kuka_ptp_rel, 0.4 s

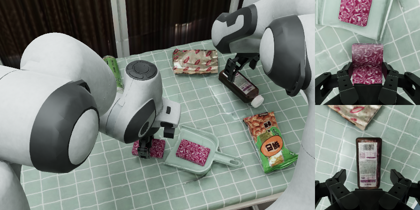R joints -10 27 0 -115 0 142 -81, 596 -353 81, 0 0 -100, 44 -90 0, 85. L joints -20 17 -13 -139 7 157 26, 408 -24 53, 0 -2 -100, -94 34 -1, 55. Camera -145 49 1019, 58 -10 -81, -18 -98 0

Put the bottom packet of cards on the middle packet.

R: GRIP(85.0)
L: PTP_REL {A1 -4.49, A2 3.37, A3 -1.53, A4 5.54, A5 2.29, A6 -2.63, A7 -0.71}
L: GRIP(44.2)
